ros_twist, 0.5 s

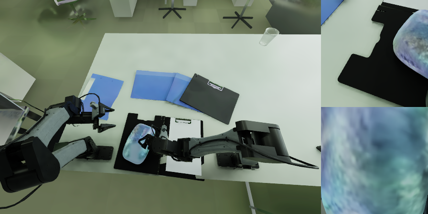R 46 93 53, 21 76 -61, -20 -58 -79, 86. L 164 276 112, 25 -83 -50, -96 -30 0, 89. Camera -85 -1 727, 46 4 -89, 5 -100 -2

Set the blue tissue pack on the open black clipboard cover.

right_twist: {linear: {x: -0.019, y: -0.055, z: 0.038}, angular: {x: -0.01, y: -0.01, z: -0.01}}
right_gripper: {position: 0.096}
left_twist: {linear: {x: 0.000, y: 0.000, z: 0.000}, angular: {x: 0.00, y: 0.00, z: 0.00}}
left_gripper: {position: 0.090}
